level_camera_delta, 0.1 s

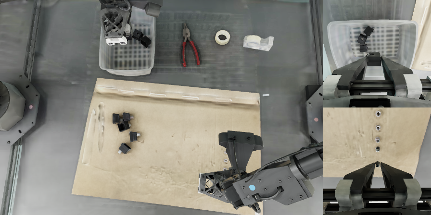R 132 743 -23, 0 100 0, 99 0 -11, 7. L -121 666 377, 12 99 0, -2 0 -100, 25. Camera 788, -4 97 24, 100 4 0

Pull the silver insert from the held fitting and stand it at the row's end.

R501500500500500500493 L500500502500499500475
